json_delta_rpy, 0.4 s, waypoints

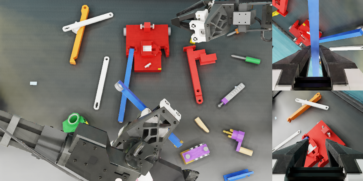R 216 -89 127, 23 86 -46, 75 -46 -47, 27. L -18 -23 130, 61 -14 -78, -50 69 -52, 11. Camera -149 -10 780, 27 2 -96, 3 -100 -1

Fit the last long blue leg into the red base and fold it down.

{"right": {"position": {"x": -32.4, "y": 29.6, "z": 70.7}, "rotation": {"roll": 2.5, "pitch": 18.4, "yaw": -17.8}, "grip": 0.50}, "left": {"position": {"x": -20.1, "y": 5.4, "z": 36.6}, "rotation": {"roll": 12.9, "pitch": -10.3, "yaw": -23.5}, "grip": 0.00}}
